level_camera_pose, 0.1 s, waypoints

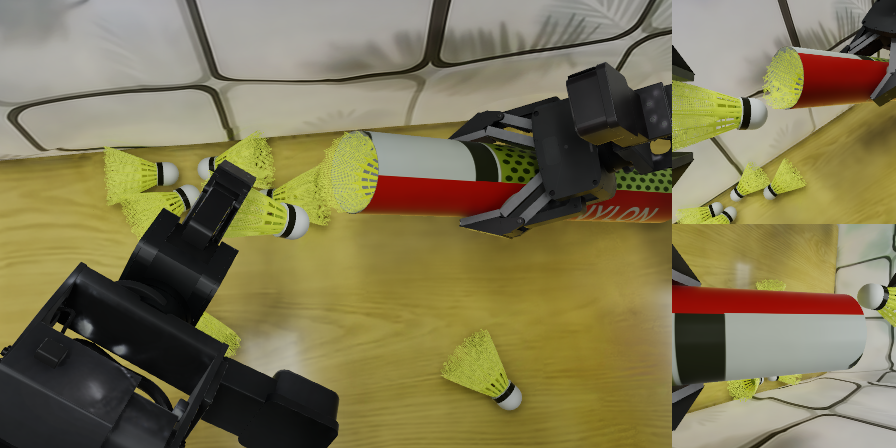R 115 663 253, -84 54 -7, -13 -8 99, 66. L -85 547 190, 19 63 75, -48 73 -49, 53. Camera 844, 0 95 31, 100 0 0
R529666313416554493487492599066 L479637297519563575452573451053

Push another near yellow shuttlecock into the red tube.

R529666313416554493487492599025 L478631304512556582459578452049
